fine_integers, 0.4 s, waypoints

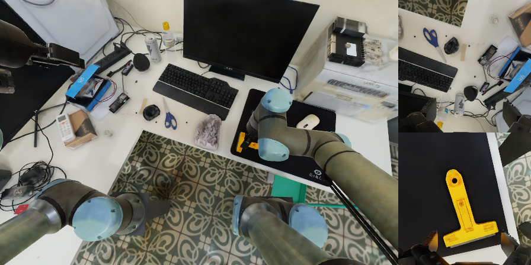R 323 -206 70, 0 0 -100, -85 53 0, 87. L 372 355 447, 51 -3 -86, 3 100 -2, 88. Camera 60 1 763, 38 2 -92, 3 -100 -1
32330,-20566,6994,-15147,27507,-42,8691,37209,35545,44723,295,26113,-297,8754

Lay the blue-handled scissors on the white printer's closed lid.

41334,-8213,8959,-11101,29390,6,8758,37210,35546,44726,295,26112,-296,8757
